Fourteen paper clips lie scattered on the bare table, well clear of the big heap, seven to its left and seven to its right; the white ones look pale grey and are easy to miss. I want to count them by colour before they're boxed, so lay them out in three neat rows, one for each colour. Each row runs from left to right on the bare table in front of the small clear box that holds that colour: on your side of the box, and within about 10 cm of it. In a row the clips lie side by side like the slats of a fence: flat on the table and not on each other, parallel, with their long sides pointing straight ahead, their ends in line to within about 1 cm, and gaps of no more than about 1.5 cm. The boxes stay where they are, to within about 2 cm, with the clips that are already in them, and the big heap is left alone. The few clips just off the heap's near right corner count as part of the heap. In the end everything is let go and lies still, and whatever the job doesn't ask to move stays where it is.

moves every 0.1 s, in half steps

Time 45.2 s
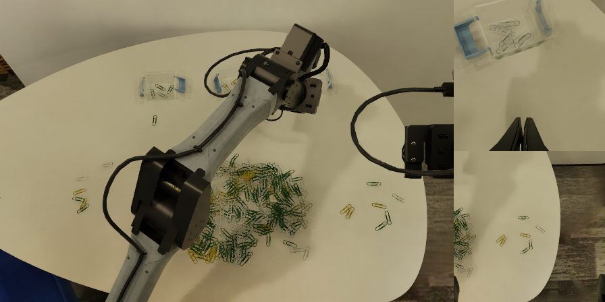C564 R570640315502590543600499497098 L533693372534586539592479466005

L544560523501472488500
L539560527502472486500
L531564526501474488500
L522564521501478490500
L514560518501482494500
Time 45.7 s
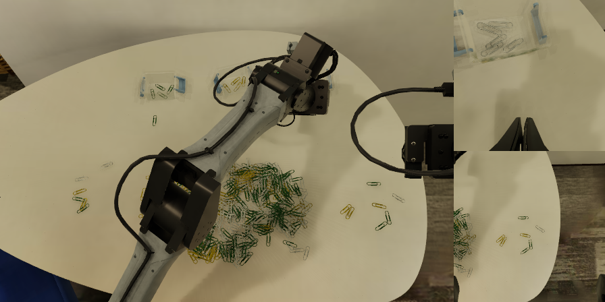C564 R570640315502590543600499497098 L537697373536584542593472477005

L508562515502486498500
L509560513502490500500
L507562513502492502500
L507562511502492502500
L505566511502494504500
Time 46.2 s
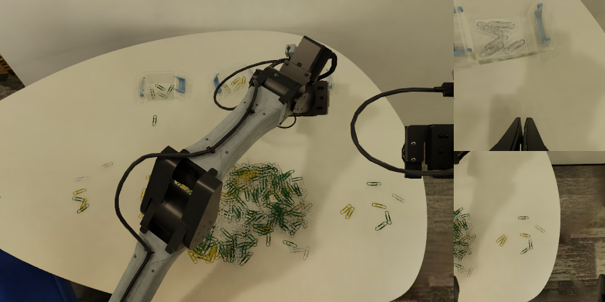C564 R570640315502590543600499497098 L538699374536583543593470480005

L505570509502494504500
L505568509502494504500
L503564508502494504500
L503558508502494504500
L503556508502494504500
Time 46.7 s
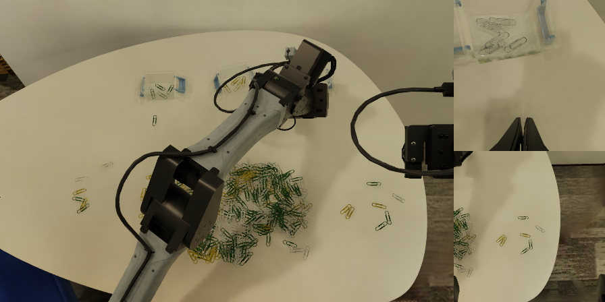C564 R570640315502590543600499497098 L538701374536583543593469480005

L503556506501494506500
L503556506501494506500
L503556506501494506500
L503556506501494506500
L504556504502494504500
L504556504502494504500
L504554504500496504500
